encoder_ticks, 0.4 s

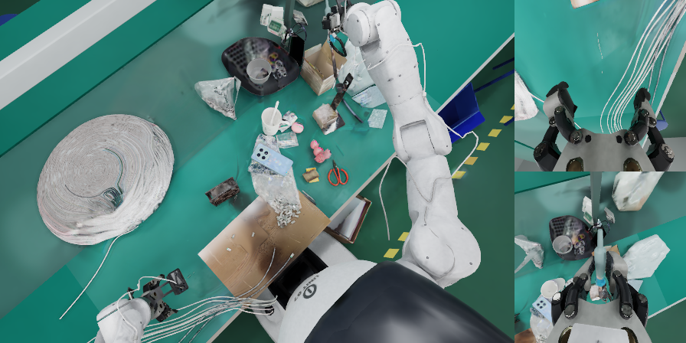R joints -16 -36 60 -61 -47 10 68, 614 -610 380, 67 -34 -66, -36 -93 10, 20. L joints -26 -23 48 -101 57 -51 -18, 348 357 123, -2 -14 -99, -98 17 0, 107. Camera 284 4 1063, 17 -16 -97, -68 -73 0
1870,1633,2728,1355,1514,2157,2825,20,1756,1790,2598,896,2692,1468,1848,107

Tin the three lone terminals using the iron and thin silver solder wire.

1874,1627,2709,1369,1480,2174,2815,0,1723,1773,2644,897,2685,1485,1867,108
